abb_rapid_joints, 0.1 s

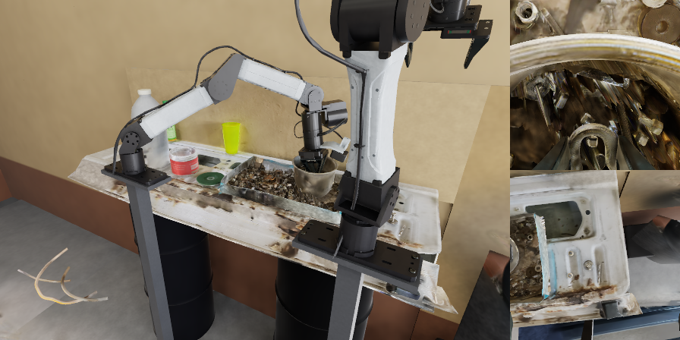R joints -14 76 98 -84 -6 -11, 270 -358 411, 49 -1 -87, -2 -100 0, 98. L joints -48 152 132 -62 6 36, 342 -103 72, 1 -16 -99, -100 -9 0, 28. Camera -448 -387 440, 77 50 -40, 54 -84 0
T_ROB_R: MoveAbsJ [-13.5,75.9,98.4,-84.0,-5.8,-10.7], vmax, fine, tool0;
T_ROB_R: g_MoveTo 98.2;
T_ROB_L: MoveAbsJ [-48.5,152.2,131.8,-61.9,5.9,35.8], vmax, fine, tool0;
T_ROB_L: g_MoveTo 28.2;

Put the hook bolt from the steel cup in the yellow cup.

T_ROB_L: MoveAbsJ [-48.3,150.7,132.5,-63.2,6.6,35.9], vmax, fine, tool0;
T_ROB_L: g_MoveTo 16.9;
